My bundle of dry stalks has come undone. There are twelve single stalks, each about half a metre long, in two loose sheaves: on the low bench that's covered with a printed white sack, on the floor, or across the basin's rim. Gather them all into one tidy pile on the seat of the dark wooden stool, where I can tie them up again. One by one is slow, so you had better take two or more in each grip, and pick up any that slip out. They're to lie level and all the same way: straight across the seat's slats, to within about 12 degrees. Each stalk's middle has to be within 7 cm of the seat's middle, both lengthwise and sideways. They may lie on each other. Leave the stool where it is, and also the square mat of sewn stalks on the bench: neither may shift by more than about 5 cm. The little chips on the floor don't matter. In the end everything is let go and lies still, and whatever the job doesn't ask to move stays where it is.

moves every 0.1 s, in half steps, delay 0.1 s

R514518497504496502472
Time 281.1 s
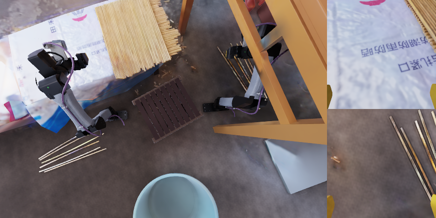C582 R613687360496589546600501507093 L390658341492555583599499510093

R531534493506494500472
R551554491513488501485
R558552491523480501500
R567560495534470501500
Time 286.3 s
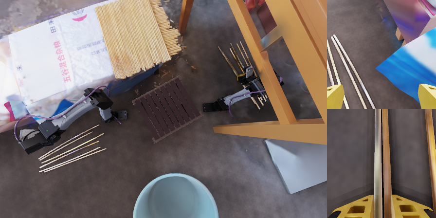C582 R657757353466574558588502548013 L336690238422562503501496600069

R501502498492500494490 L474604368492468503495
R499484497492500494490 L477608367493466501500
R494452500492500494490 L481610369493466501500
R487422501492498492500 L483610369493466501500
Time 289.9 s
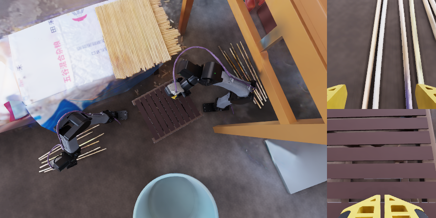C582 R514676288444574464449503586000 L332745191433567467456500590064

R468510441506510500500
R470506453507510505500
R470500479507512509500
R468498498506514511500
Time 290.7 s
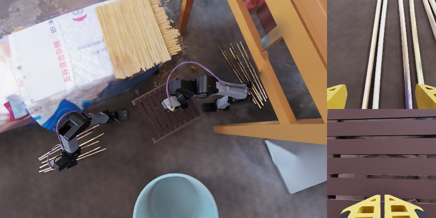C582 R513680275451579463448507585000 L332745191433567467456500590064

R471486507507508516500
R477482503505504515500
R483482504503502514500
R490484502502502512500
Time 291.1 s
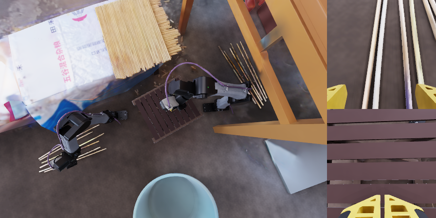C582 R510681275447578467451504587000 L332745191433567467456500590064

R496488500501500507500
R503488499
R505486498
R507488499
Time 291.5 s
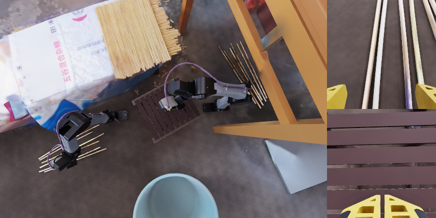C582 R508681276445577468451502587000 L332745191433567467456500590063

R507488499
R505490498
R503494497
hold
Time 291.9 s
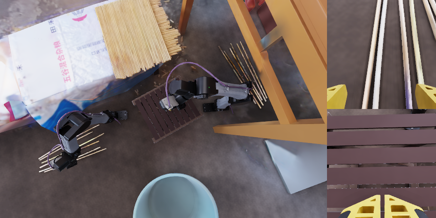C582 R509679276444577468451501587000 L332745191433567467456500590063

hold
hold
hold
hold
hold
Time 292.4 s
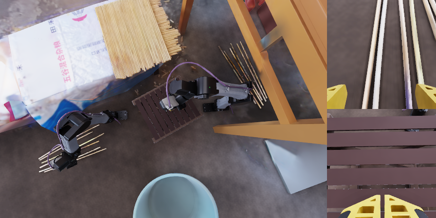C582 R509679276444576468451501587000 L332745191433567467456500590063

hold
hold
R511500522498504499514 L491514490502504494487
R520496545497510501510 L485526479505510487487
R537492578497518503514 L479542467508514482493
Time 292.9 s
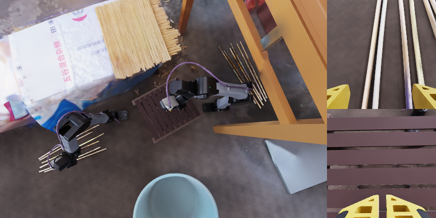C582 R509678276443576468452500588008 L332747190434568468456499590054

R550494603497522503505 L473544461506516481500
R563500619495524502510 L479540472504514484500
R568508628495526502507 L488540482504510486500
R576524631494526500510 L495530491502508490500
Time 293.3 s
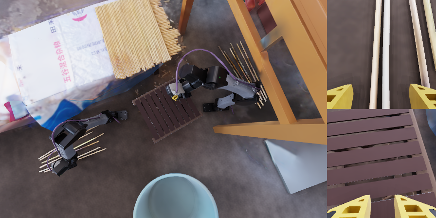C582 R516675294435573479467499594021 L329755186439575475461499592051

R581530629493526501507 L493520491500506494500
R588536623493524501510 L492510488
R592540618493524501507 L492506488
R598546610493524501510 L494510489
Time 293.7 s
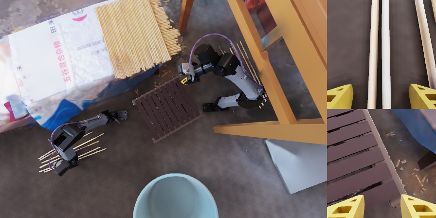C582 R529677319431572493489499599034 L329759186440577477463499593051

R601552600493524501507 L493514491
R610558589493524501510 L493518491
R614558580494524504507 L496522494
R622562566494524504511 L498526495
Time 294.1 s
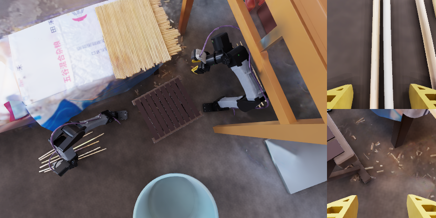C582 R548684340431572508512500599046 L328759185440576476463500593051

R623564558496524505507 L499530497504502495500
R626568546496524505500 L502530501505500493460
R627572538498526506500 L504530502505500493460
R629576529498526506500 L507530503506500492469
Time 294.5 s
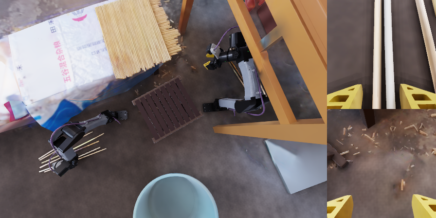C582 R571694352435573522533501594055 L327759184438575476464500593024

R628578525501526507500 L509530504506500492485
R627578522503526508500 L508530506506500492486
R629580519505526509500 L508532506506500492486
R628584516507526509500 L508532506506500490490
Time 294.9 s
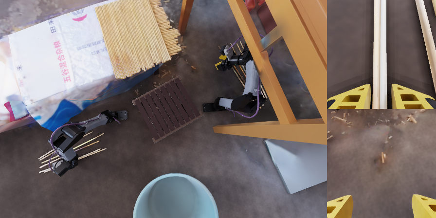C582 R594706356442574535553502584055 L327759184438574475464501593016

R628590514507526509500 L508532506506500490490
R629598508506526511500 L508532506506500490490
R628598505506526511500 L508532506506500490490
R628596499508528512500 L508532506506500490490
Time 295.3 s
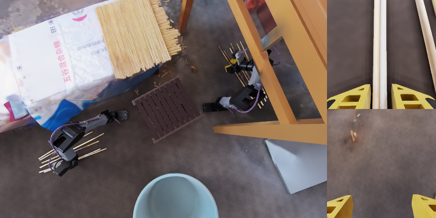C582 R618718357450573547570502572055 L327759184438574475464501593016

R628596494511528511500 L508532506506500490490
R623592490511528511500 L508532506506500490490
R619590489512526512500 L508532506506500490490
R602582488512522512500 L508532506506500490490
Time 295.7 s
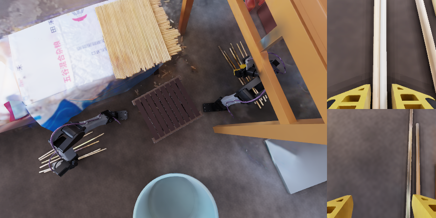C582 R641732357460571557582500557055 L327759184438574475464501593016

R588574487512520512500 L508530506506500490490
R567556489511516509500 L508532506506500490490
R555544492511514509500 L508532506506498492490
R531526498511508509500 L508530506506498492490
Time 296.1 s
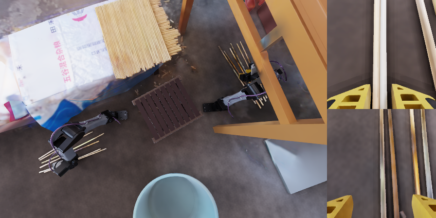C582 R656743354467570563589501546055 L327759184438574475464501593016

R514516502510504508500 L510530506506498492490
R499508502509500510500 L511530505506498490490
R496506500509500510500 L511530505506498490490
R494508500506500511500 L511530505506498492490
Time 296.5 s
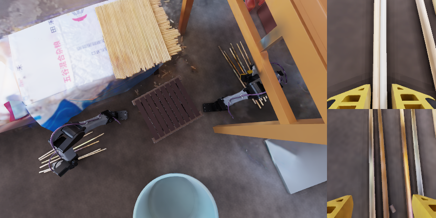C582 R660744354469569565590498544055 L327759184438574475464501593016

R492508499505500513500 L510530506506498492490
R493508497504502510500 L510530506506498490490
R493506497503500508500 L510530506506498490490
R493502497 L510530506506498492490
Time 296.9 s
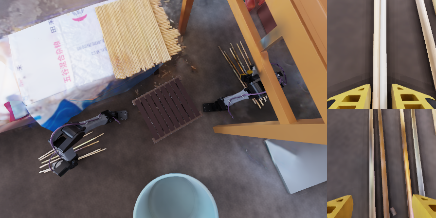C582 R660745354467567567590500544055 L327759184438574475464501593016

R493504497 L511530505506498492490
R493506497 L511530505506498492490
R493506495 L510530506506498490490
R493504495 L510530506506498490490
